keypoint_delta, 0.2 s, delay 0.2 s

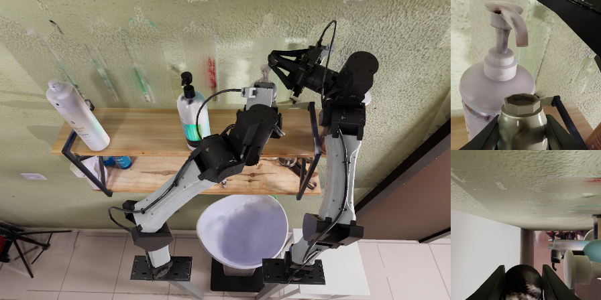R 112 387 512, -85 -12 51, -11 99 4, 27. L 96 479 453, 33 19 92, 94 -18 -30, 32. Camera 990, -2 83 55, 100 2 0

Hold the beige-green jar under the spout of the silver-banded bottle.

R497504499501507504502494503 L493494509498499499510496498
